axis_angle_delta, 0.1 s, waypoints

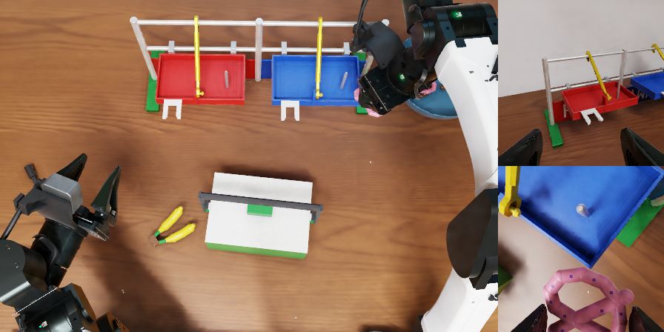R 413 -174 176, 15 21 -96, 56 -82 -9, 50. L 256 255 239, 93 -36 -3, -36 -93 0, 51. Camera 28 32 901, 33 1 -94, 1 -100 -1

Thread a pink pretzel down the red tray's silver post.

right position: -0.6 5.8 3.4; rotation: 0.72 -0.40 0.56 4.3; gripper: 4.8
left position: 0.0 0.0 0.0; rotation: -0.07 0.27 0.96 0.7; gripper: 5.1
